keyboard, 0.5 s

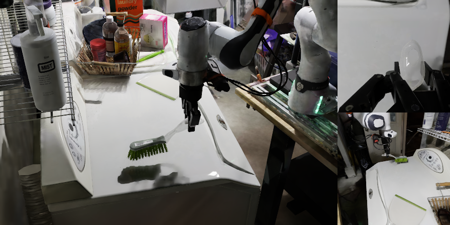R 68 791 983, 0 100 -2, 22 -2 -97, 39. Camera 920, 0 60 80, 100 0 0

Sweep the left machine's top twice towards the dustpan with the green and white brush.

> a7 f27 s27 x39
